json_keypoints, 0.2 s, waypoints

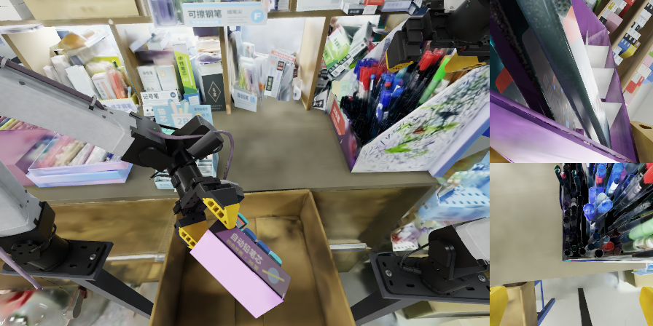R 277 -349 328, 51 0 -86, -1 -100 0, 94. L 9 26 148, -79 -56 -25, 17 -59 79, 74. Camera -157 -43 499, 69 6 -72, 6 -100 -2
{"right": {"points": [215.4, -348.6, 431.1, 277.2, -291.8, 328.1, 276.1, -405.8, 327.6]}, "left": {"points": [104.1, 93.0, 177.4, 17.4, -1.9, 184.7, 1.6, 53.0, 110.5]}}

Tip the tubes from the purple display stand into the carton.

{"right": {"points": [215.4, -348.6, 431.1, 277.2, -291.8, 328.2, 276.1, -405.8, 327.7]}, "left": {"points": [110.5, 75.0, 205.8, 24.5, -19.3, 209.8, -6.6, 47.3, 163.1]}}
